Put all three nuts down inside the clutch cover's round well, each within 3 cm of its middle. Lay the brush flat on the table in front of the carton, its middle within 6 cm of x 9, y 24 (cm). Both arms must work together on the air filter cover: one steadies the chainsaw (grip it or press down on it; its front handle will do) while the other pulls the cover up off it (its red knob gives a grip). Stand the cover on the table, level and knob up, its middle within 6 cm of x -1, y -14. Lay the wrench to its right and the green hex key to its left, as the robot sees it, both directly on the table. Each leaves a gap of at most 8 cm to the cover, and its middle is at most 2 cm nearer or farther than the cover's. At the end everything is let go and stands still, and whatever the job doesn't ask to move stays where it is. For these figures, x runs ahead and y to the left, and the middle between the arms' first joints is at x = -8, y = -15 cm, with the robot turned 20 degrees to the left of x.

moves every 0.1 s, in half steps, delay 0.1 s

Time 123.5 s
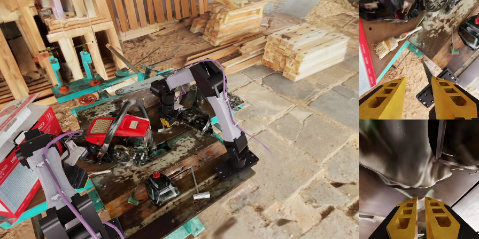C541 R483705472494600494580501441009 L412669365509594532597499475042

R550374474514480499510
R564390472517464496521
R578410471519456490515
R591426468520450485522
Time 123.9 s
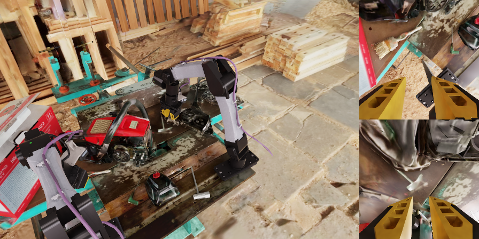C541 R487688468492600498586506449029 L412669365509594532597499475042

R598432469520448482515
R597432473522446482523
R597430476524446483515
R587442478521454484516
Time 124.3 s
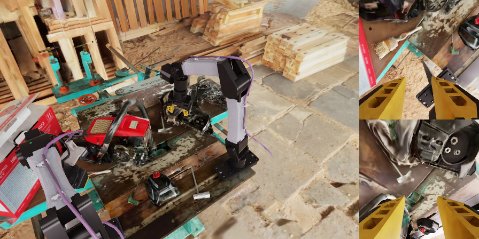C541 R498677464496600504596505472058 L412669365509594532597499475042

R578452484520460485509
R557474490514474486505
R541488495512484489500
R530496498509492492500
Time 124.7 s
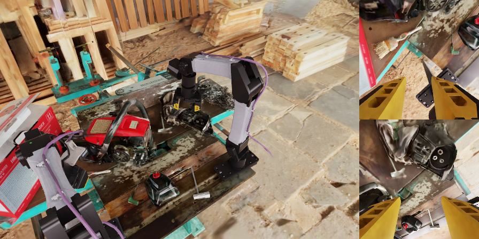C541 R506670461498600509599503489070 L412669365509594532597499475042

R524496499508496494500
R523494501509498495500
R522494502509500495500
R520494501509500495500
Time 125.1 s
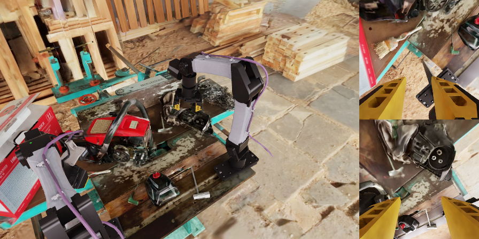C541 R507671461499600509600502492070 L412669365509594532597499475042

R520494501511500496500
R519494502511500496500
R519494502511500496500
R519494502511500496500
R519494502511500496500
R519494502511500496500
R514494501510500498500
R507494504507500501500
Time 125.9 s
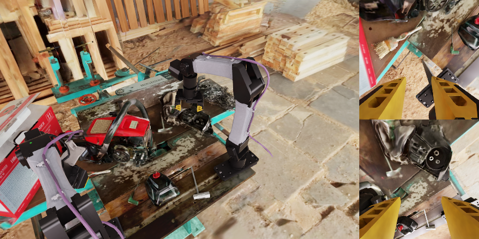C541 R509671461501599511600500492070 L412669365509594532597499475042

R502496504
R499500504
R497500503
R497500503
R497500503
R497500503
R497500503
R497500503
R497500503
R497500503
R497500503
R497500503
R497500503
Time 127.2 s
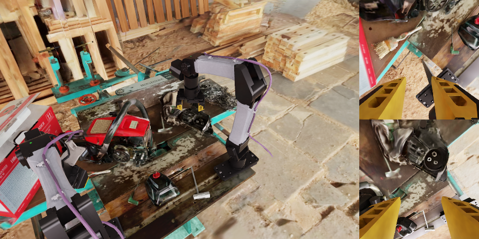C541 R510670460501599512600500492070 L412669365509594532597499475042

R496498505
R497498503
R496498505
R496498505
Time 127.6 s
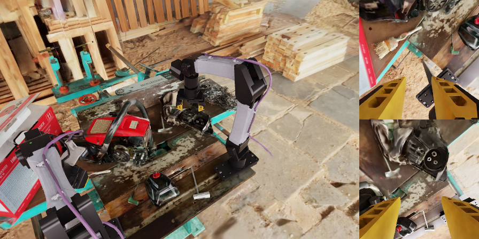C541 R510670460501599512600500492070 L412669365509594532597499475042

R496498505
R496498505
R496498505
R496498505
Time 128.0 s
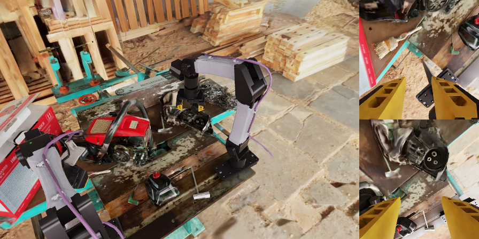C541 R510670460501599512600500492070 L412669365509594532597499475042

R496498505
hold
hold
hold
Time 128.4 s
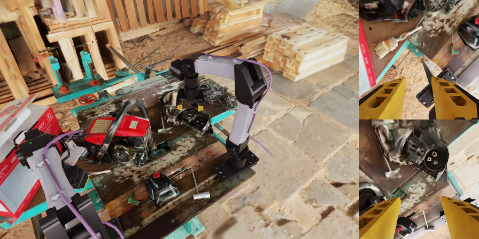C541 R510670461501599512600500492070 L412669365509594532597499475042

done
